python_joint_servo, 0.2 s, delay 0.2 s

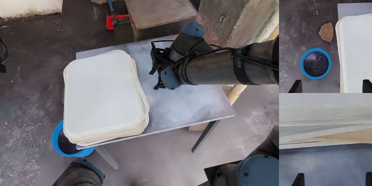R joints -67 -103 -124 -29 116 -65, 489 -122 92, 5 51 -86, 100 0 6, 88. L joints -47 -55 -109 -86 72 41, 376 367 417, 46 -2 -89, -2 -100 1, 88. Camera -2 -2 723, 57 -6 -82, -19 -98 -7
right.servo_j([-1.173, -1.794, -2.157, -0.504, 2.023, -1.135])
right.gripper.move(0.088)
left.servo_j([-0.812, -0.954, -1.907, -1.508, 1.261, 0.720])
left.gripper.move(0.088)

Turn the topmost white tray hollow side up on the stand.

right.servo_j([-1.164, -1.831, -2.171, -0.459, 2.040, -1.190])
